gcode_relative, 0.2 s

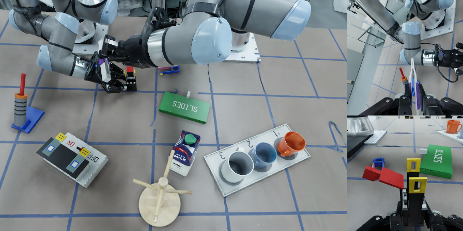R 304 -109 38, -7 86 -50, 100 8 0, 36. L 455 -131 341, -37 -76 -53, -22 63 -74, 16. Camera 881 -1 772, -51 8 -86, 2 100 8

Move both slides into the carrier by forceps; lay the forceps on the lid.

T1 G91 G1 X-0.9 Y0.7 Z-2.0 A0.0 B0.0 C-0.8 S0.0
T2 G91 G1 X0.0 Y0.0 Z0.0 A0.0 B0.0 C0.0 S0.0
